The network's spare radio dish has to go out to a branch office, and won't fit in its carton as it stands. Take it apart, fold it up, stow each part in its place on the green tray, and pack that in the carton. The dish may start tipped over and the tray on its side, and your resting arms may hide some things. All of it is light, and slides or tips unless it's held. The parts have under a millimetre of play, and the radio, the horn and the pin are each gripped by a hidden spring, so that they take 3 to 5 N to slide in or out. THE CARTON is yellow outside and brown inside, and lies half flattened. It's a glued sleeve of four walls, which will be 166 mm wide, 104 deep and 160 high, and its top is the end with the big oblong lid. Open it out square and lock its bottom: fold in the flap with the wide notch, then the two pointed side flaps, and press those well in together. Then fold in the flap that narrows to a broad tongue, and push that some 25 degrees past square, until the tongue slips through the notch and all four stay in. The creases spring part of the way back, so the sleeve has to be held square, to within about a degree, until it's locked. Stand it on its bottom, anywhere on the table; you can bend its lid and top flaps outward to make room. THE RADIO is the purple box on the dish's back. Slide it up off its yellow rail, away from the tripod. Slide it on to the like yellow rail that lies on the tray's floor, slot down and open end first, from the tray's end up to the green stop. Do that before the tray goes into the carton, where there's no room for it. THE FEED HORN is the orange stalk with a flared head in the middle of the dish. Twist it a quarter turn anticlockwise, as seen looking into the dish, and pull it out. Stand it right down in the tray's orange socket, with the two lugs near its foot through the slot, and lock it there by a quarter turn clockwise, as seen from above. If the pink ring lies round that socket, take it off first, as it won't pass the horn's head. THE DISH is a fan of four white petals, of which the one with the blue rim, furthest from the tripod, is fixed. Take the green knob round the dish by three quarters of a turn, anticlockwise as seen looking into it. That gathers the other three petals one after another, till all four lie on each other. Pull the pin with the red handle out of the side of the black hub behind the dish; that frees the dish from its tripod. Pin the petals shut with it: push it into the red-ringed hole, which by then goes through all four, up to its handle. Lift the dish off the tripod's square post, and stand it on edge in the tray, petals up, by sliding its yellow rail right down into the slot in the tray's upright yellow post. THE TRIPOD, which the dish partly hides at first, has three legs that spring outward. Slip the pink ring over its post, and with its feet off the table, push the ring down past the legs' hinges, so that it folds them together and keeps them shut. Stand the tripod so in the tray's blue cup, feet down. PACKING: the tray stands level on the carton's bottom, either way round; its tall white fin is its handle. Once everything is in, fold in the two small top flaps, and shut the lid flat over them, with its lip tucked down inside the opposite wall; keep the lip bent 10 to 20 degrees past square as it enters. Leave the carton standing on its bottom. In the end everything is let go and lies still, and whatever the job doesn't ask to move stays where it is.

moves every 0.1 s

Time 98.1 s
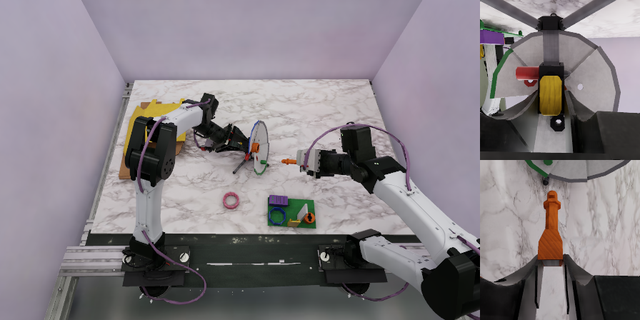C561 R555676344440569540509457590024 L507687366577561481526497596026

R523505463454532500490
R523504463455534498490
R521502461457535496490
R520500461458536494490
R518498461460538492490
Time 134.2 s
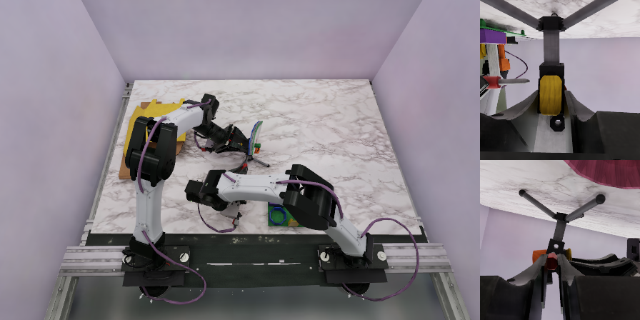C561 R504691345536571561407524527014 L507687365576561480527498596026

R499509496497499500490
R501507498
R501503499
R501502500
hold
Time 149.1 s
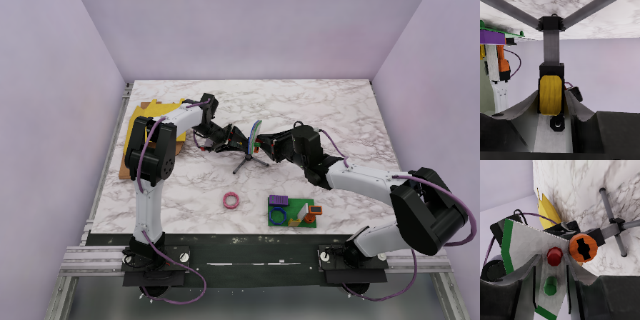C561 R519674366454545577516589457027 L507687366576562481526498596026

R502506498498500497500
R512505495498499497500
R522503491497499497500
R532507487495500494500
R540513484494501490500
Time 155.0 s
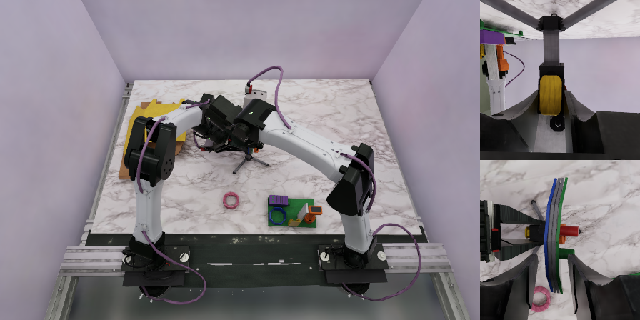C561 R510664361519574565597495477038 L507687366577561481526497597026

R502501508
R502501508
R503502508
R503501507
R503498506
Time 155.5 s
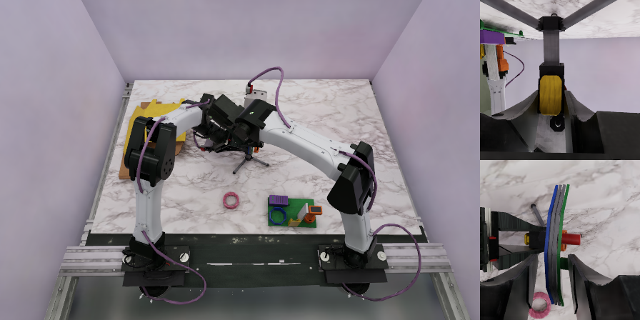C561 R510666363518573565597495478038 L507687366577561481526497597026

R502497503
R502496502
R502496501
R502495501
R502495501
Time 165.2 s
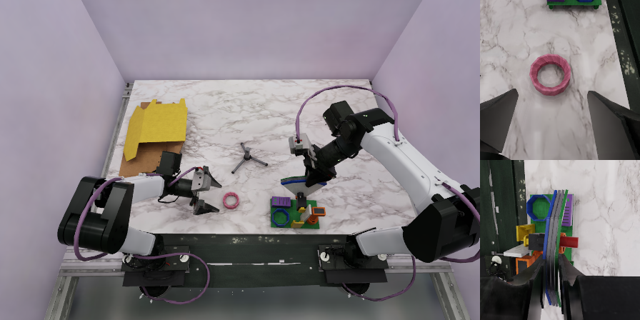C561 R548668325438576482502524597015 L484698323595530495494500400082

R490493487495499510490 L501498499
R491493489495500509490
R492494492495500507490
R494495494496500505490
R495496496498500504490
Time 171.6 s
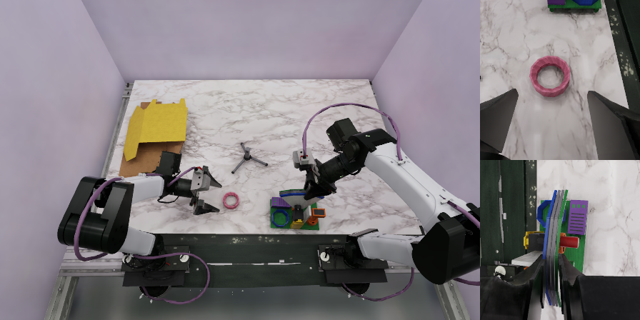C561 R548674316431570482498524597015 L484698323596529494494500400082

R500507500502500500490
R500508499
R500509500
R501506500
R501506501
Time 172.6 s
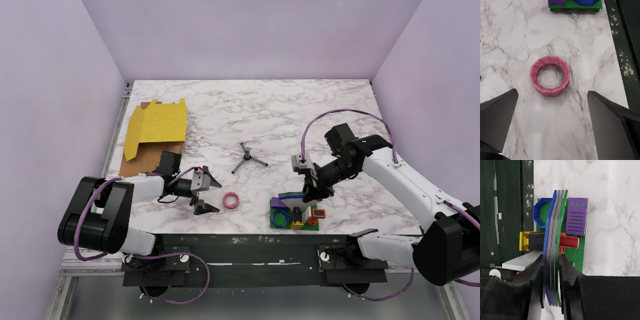C561 R547678316431570482499523597015 L484698323596529494494500400082

R500500500500500500490
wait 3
R500500500500500500514 L499505502501500500500
R500500500500500500513 L498510505
R501500498499499500512 L500514505
R502500496 L502515505
R506495495498498499500 L508511504503502499500
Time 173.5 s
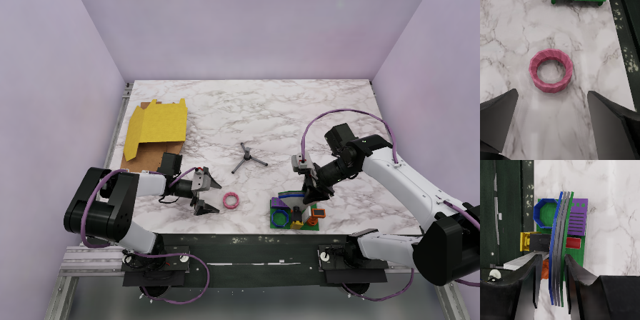C561 R547678316431570482498524597027 L484702324595529494495498400082

R510489495 L511509503503501499500
R514483496 L516507501
R516478499 L519505501
R516476502 L520504504
R515476502 L520503506
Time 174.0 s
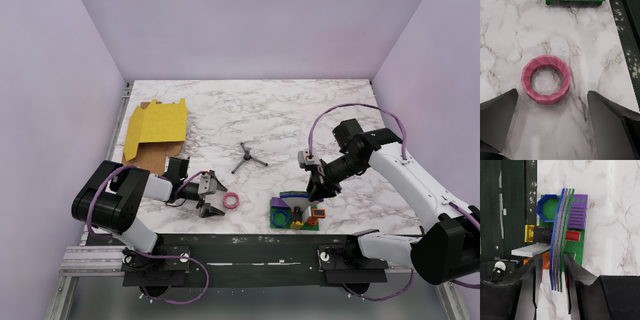C561 R551672317430570482498523597027 L489705323596529492492499400082

R513479507499500500507 L519503507
R510481514501502500507 L519503506
R501486526504505501506 L514501507
R492490536507506502500 L509499507
R488493540508507503500 L504497507502498500500
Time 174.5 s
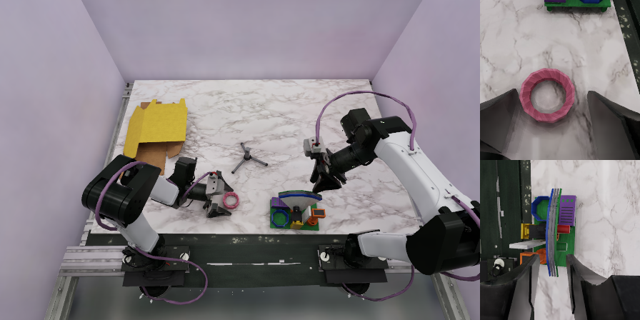C561 R552667322429569487502521598033 L494706323596528493493499400082

R482496547511509504500 L503498505
R478497550513510506500 L502499503
R475497552514511507500 L502499503
R473499553514512510500 L502499502
R471503553514512511500 L502499502
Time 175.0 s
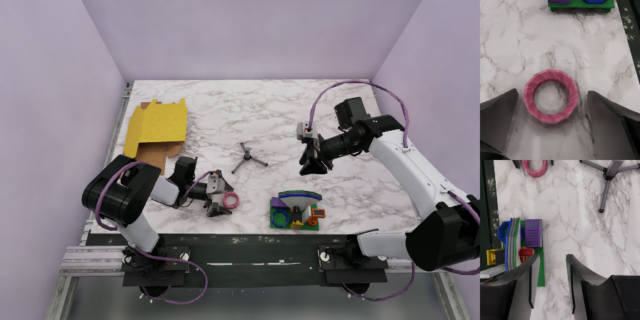C561 R544666337423564503511509599033 L494706324596529494494499400082

R472505550513511512500
R470509548513510513500
R468514546512510515500
R468522542510509515500
R471523539509508515500
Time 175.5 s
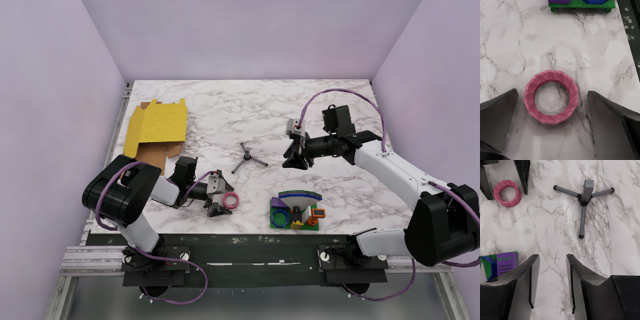C561 R534675347416552514520505598033 L494706324596529494494500400082

R478513536509507512500
R482506535510506512500
R483500533511505511500
R485502530510504510500
R487504526508504508500
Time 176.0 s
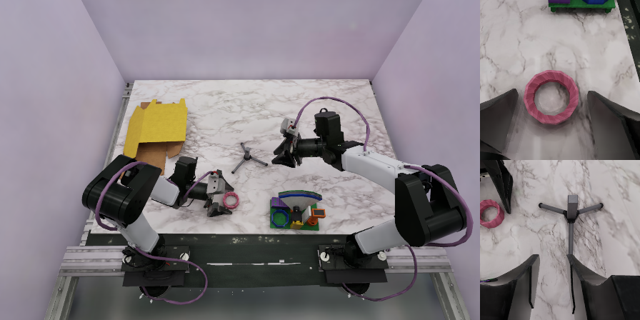C561 R528681354411541520524505597033 L494706324596529494494500400082

R490502523507504507500
R493499519507503505500
R495499517507503504500
R495500516506503503500
R496503516505503503500
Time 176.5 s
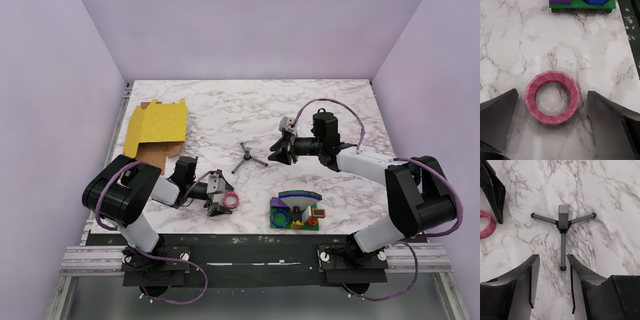C561 R525682358409535522525503597033 L494706324596529494494500400082

R496505515505503502500
R496506515505503502500
R498503513505503501500
R499501512504503501500
R500499510504503500500
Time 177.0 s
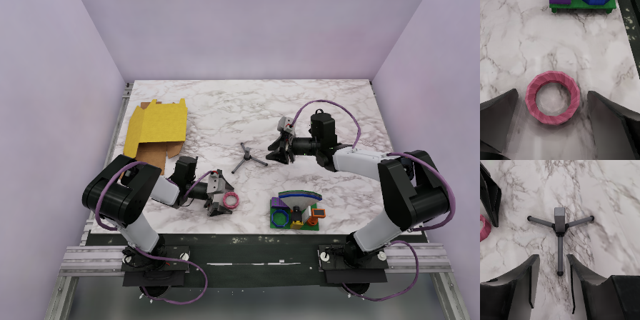C561 R524684359408533523525503597033 L494706325596529494494500400082

R500499510504503500500
R501500509504502500500
R501500509504502500500
R501501509503502500500
R502501507503502500500
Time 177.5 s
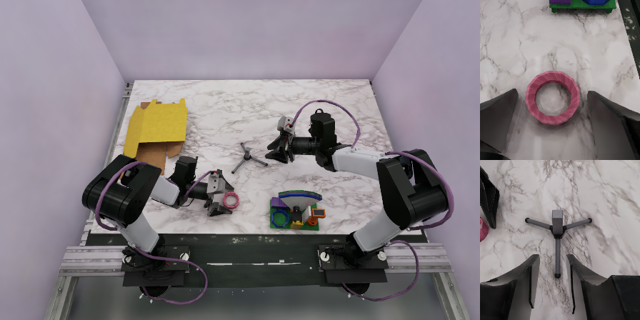C561 R523684360408532523525501597033 L494706325596529494494500400082

R502500506502502499500
R502500505
R502500503
R502500502
hold
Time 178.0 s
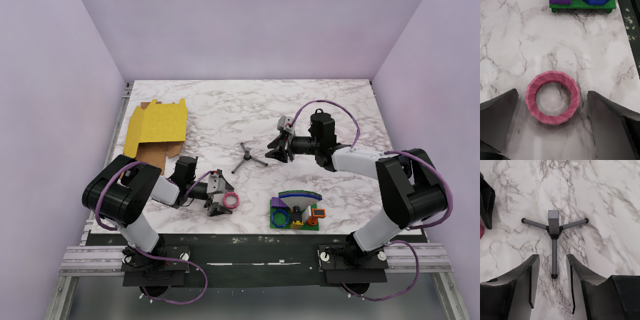C561 R524684361409532525526500596033 L494706325596529494494500400082

hold
hold
hold
L500500499500500500460
L500500499500500500460
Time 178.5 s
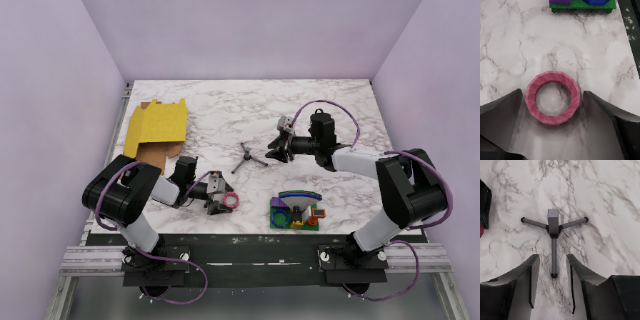C561 R524684361409532525527500596033 L494706325596529494494500400071

L500500499500500500460
R499498500 L500500500500500500460
R499498501 L500500500500500500460
R499497501 L500500500500500500460
R500497501
R500498501
R499497501
R499497501
R499498501
R500498501
R500498501
R500498501
R499498501
R499498501
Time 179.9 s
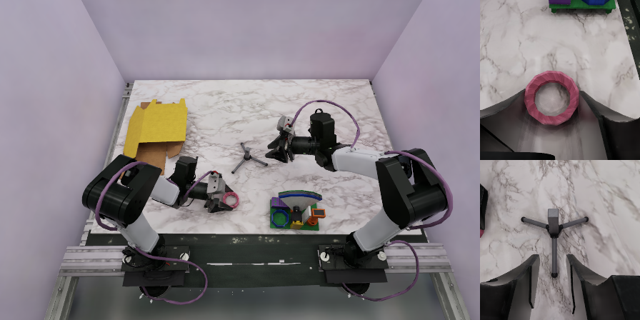C561 R524684361409533525526500596033 L494706324596529494494500400056

hold
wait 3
L497496495496500502490
L495491489491499504490
L497476496491497504490
L499463506493495505490
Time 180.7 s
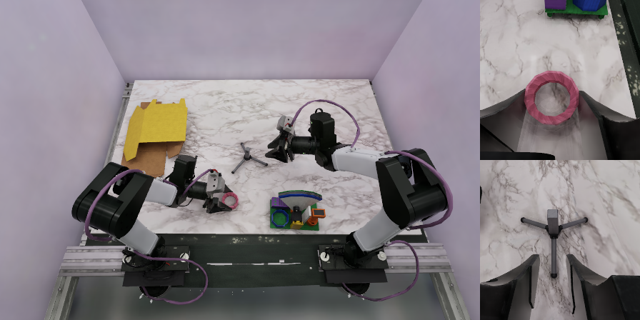C561 R524684361409533525526500596033 L494701323595530494494497400056

L507453528496491505490
L511450544497487505490
L515453557497484505490
L517458563497482504490
L519462566498482502490
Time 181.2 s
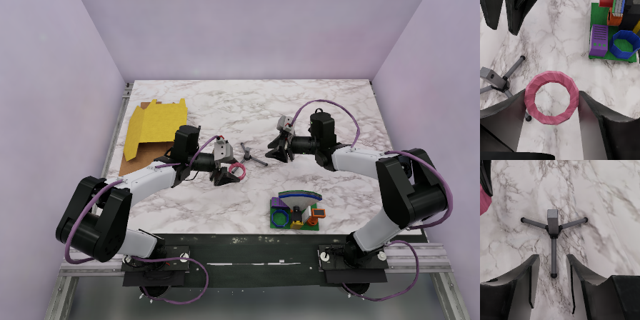C561 R524684361409533525526500596033 L501679343595530507507502400056

L521468567499483501490
L519481562498484500490
L518489558498485499490
L512505544499488499490
L508516534500490499490
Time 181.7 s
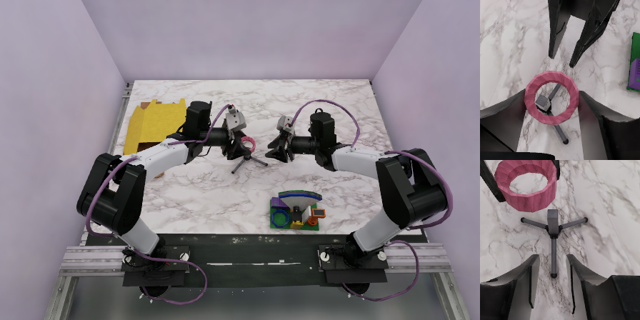C561 R524684361409533525526500596033 L508674362593531520521500402056

L504519523501493499490
L502517517503494499490
L501510512504496499490
L500505508504497499490
L499505505502497499490
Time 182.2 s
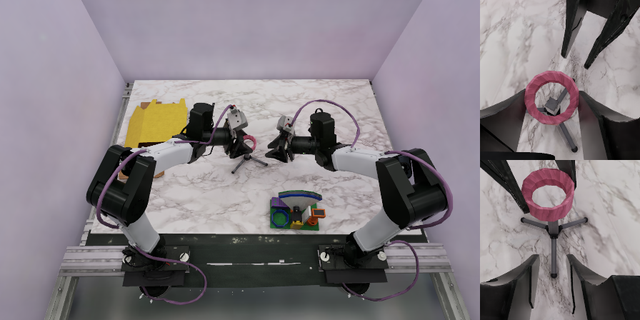C561 R524684361409533525526500596033 L509677366593530523524501403056

L499506504
L498507503
L498508503
L498508502
L499505502
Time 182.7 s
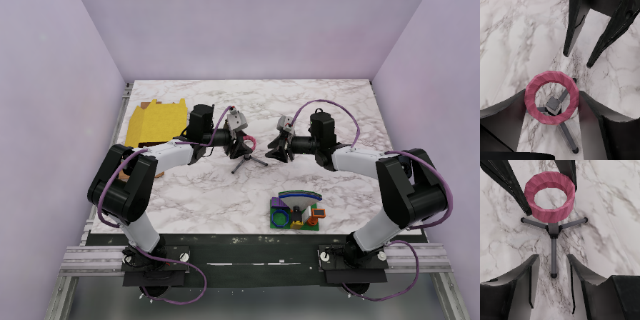C561 R524684361409533525526500596033 L509679366592530525526500403056

L499501502
L500498502
hold
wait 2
L501508499
L503516499501500500490
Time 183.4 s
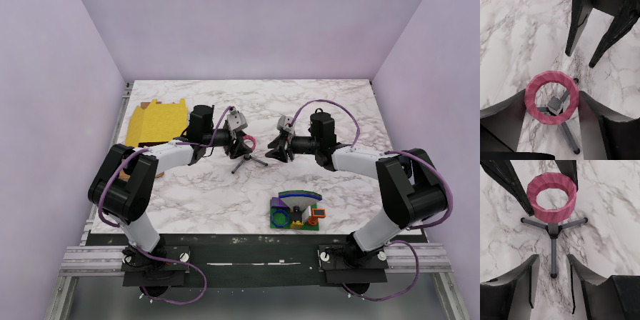C561 R524684362409533525526500596034 L509680367592529526527501404056

L503527498
L502531497
L502523498
R496502500 L502515501
R493503501500501500500 L503510502503501499490
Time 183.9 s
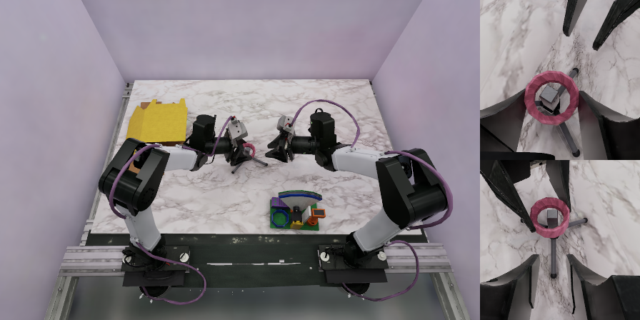C561 R524684362409532525527499596034 L509690366592531526527500404056

R491504502 L502510502
R490506501 L502512500
R492508501 L501509499
R493511502497502499500 L501507499
R492513502497502498500 L501507499
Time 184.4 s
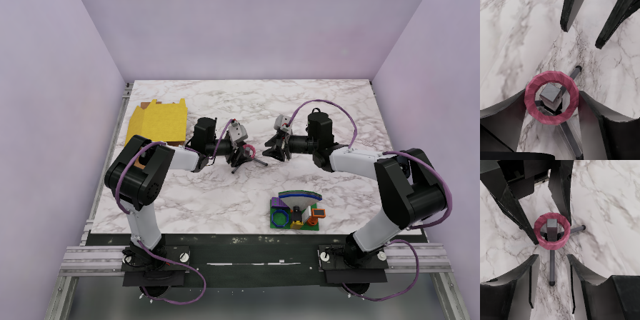C561 R521683362409531527527497596034 L509694367592530526527501404056

R491515501496502498500 L501508498
R491515501496502498500 L501509498
R494514501496502498500 L501506498
R497512502496502499500 L501503498
R498511501496501499500
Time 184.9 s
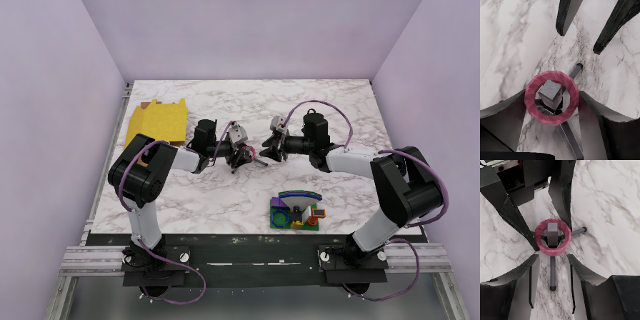C561 R519684363409532527528497596034 L509696367592530526527501404056

R498511500496501499500 L501501498
R499512500496501499500 L501501498
R499512499496501499500 L501501498
R499511499497501499500 L501501498
R499507499 L501501498
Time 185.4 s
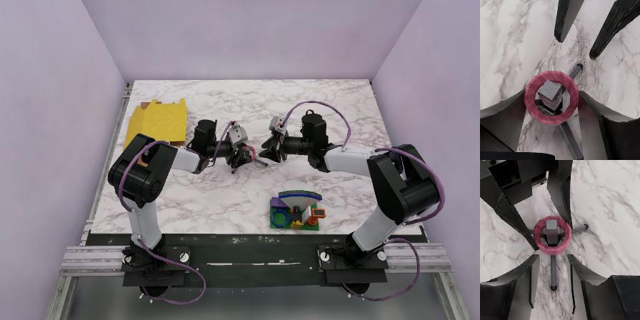C561 R518686363410533527529499596034 L509696367592530526527501404056

R499503499 L500501498
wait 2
R501502499
R501502498
R501502498
R501502498
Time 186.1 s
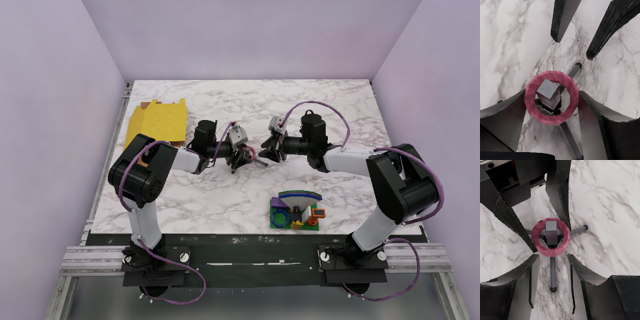C561 R518686363410533528529499596034 L509696366592530526526501404056

R501502498
R501502498
R501502498
R501502498
R501502498
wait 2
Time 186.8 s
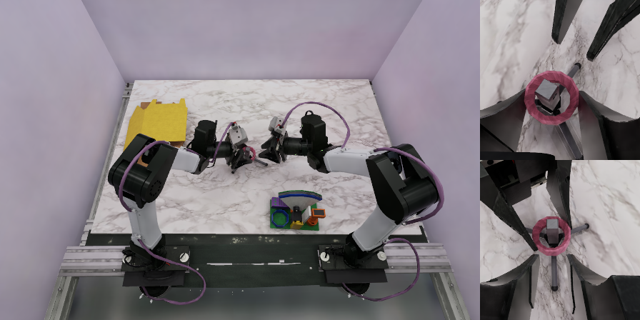C561 R518687363410533528529499596034 L509696366592530525526501403056

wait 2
R493501502500499501500
R486503503500498502500
R480504505
R477503508
R479496512502500502500
R481491515504501503500
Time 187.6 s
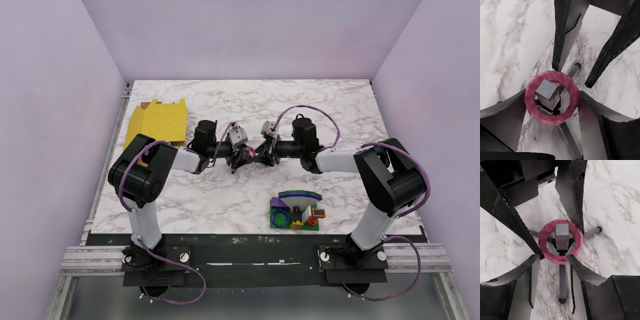C561 R513691361409534524526503597034 L509696366592530525526501403056

R486490514504501503500
R487491513503502502500
R487492512503501502500
R485492513503501502500
R484493512503501502500 L503498499
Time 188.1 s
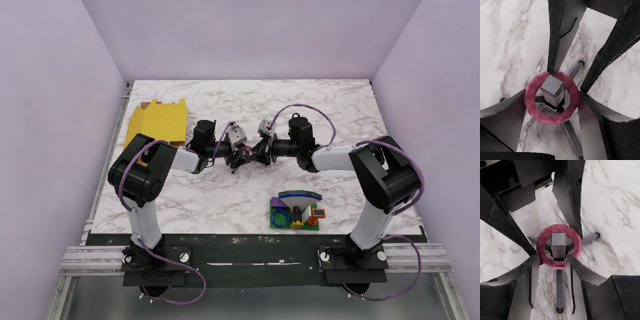C561 R510692363409534525527503596034 L508697367591531527528502404056

R485492511503501502500 L504498497
R487490509504500502500 L506496496
R487489509504500502500 L507494496500503498490
R488488509505500503500 L507494496500503498490
R488488509505500503500 L507494496500503498490
R488488508505499502500 L507494495500503498490
R487488508505499502500 L507494496500503498490
R487488509505499502500 L507494496500503498490
R488488509505499502500 L507494496500503498490
R488488509505499502466 L507494496500503498490
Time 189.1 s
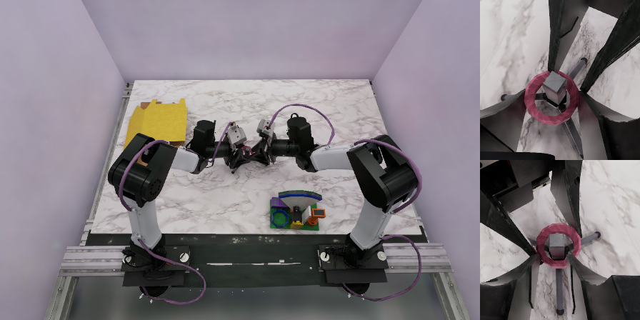C561 R510693363410535525528504596029 L508698367591532528529502404056

R487488508505499503466 L507494496500503498490
R488488509505500503477 L507494496500503498490
R495491508504501502500 L502495501
R499493508503501501500 L500496502
R499494507503501501500 L500496502
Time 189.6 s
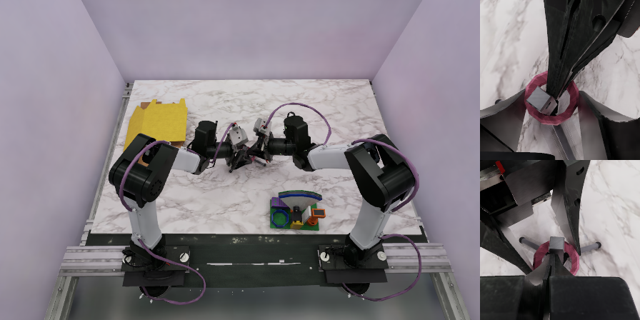C561 R507691364409533525527502596000 L509697366592530525526502403056

R499495506 L500497501
R501497503 L500498501
R501499502 L500498500
R501499501
hold
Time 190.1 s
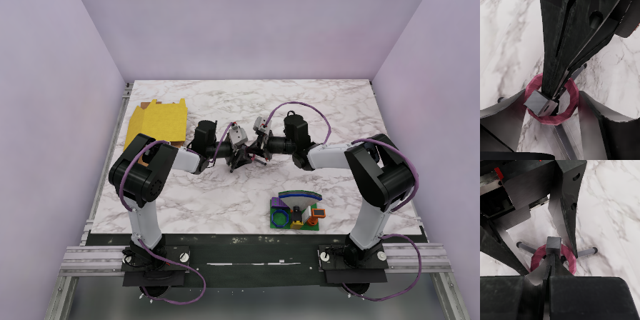C561 R507690365409532526527500596000 L509697366592530525526501404056

R501500500500500500534
R501500499500500500534
R511498498499500500529
R519497496
R520498493 L499500503
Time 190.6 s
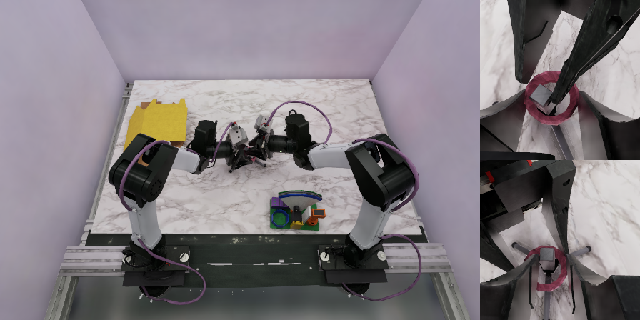C561 R508689368409530528529498596033 L510696365593530523524500403056

R523497489 L498500504
R521497482497498499500 L498499504
R521498480496497498500 L498500503
R519500480496497498500 L499500503
R514503481495497498500 L499499503
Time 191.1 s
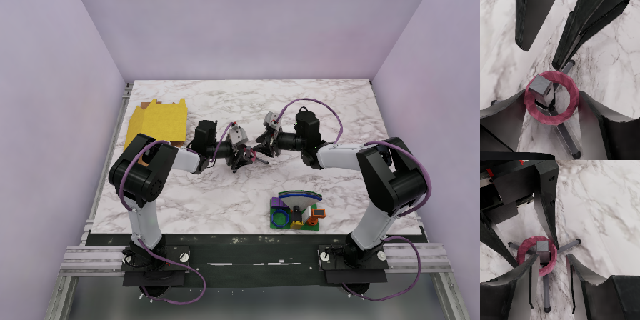C561 R514685368409529531531496595033 L510696365592530524525500403056

R513507480494497498500 L499499503
R513508479493496498500 L499499503
R515507479493497498500 L499499502
R516505480494497498500
R514504479494497498500
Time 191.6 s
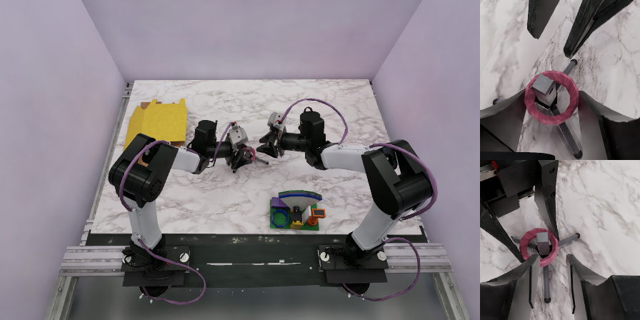C561 R517684367409529531531496595033 L509697366592530525526500403056

R510506480494496499500
R508508481494496499500
R506510481494496498500
R506509481494497498500
R506509482494497498500
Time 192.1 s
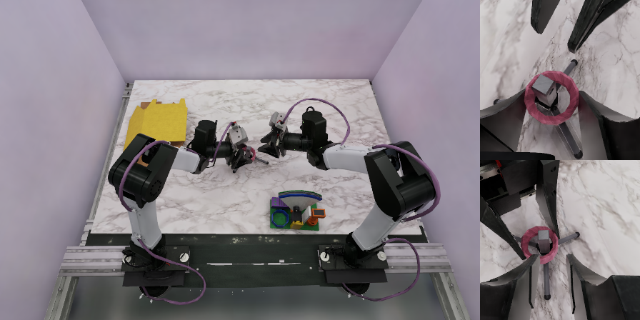C561 R518684367409529530530496595033 L509696366592530525526501403056

R506509482494497498500
R505507485494497499500
R503504490496498499500
R502503495
R501502497
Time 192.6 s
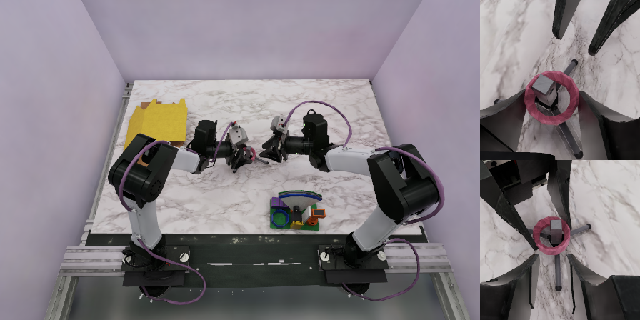C561 R519686362409532526528501596033 L509696366592530525526501403056

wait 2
R500499502
R500498502
R499498502
R499498502
R499498502
R499498502
R499498502
R499499501
R499498501
R499498501
R499499501
R500499501
R500499501
R498499504501499501500
R496500507501497501500
R488502508501496500500
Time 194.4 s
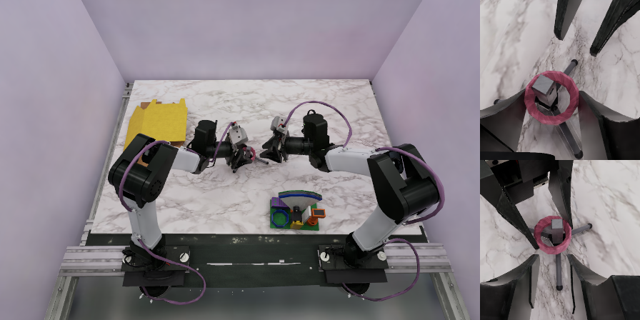C561 R519685363409532526527500596033 L509696366592530525526501403056

R481505508501496500500
R478512505499496500500
R478517501497497499500
R481515503
R484511506
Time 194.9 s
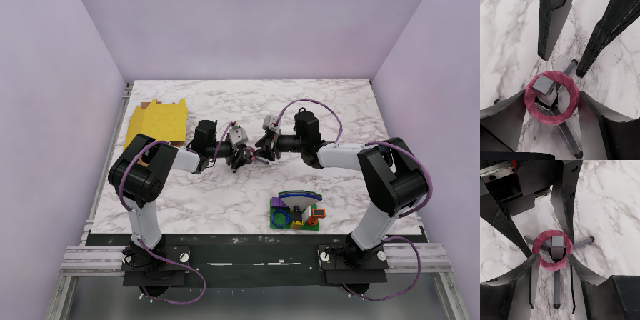C561 R513687364408531522523499597033 L509696366592530525526501403056

R488509507
R489510506
R489511505
R488512505
R488512505
